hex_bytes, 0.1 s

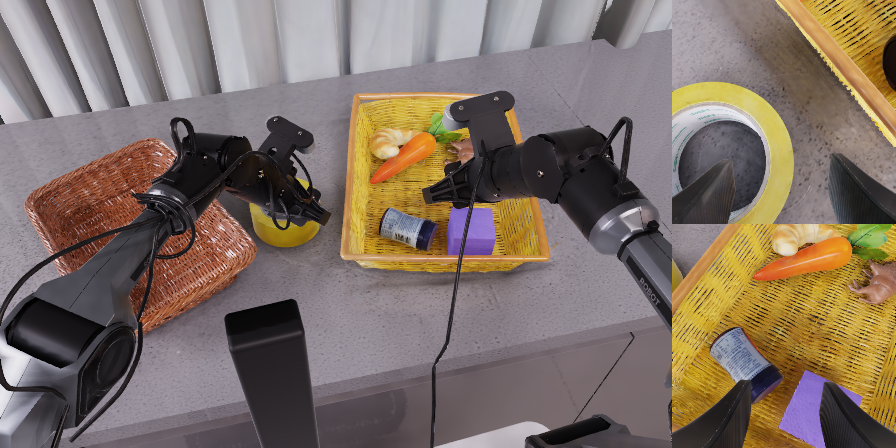R 150 534 534, -24 74 62, 94 1 35, 37. L -66 618 579, 36 83 44, 78 -1 -62, 48. Camera 698, -2 75 66, 100 3 0

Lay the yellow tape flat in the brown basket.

8008008008008008009D97F3801820800800800869
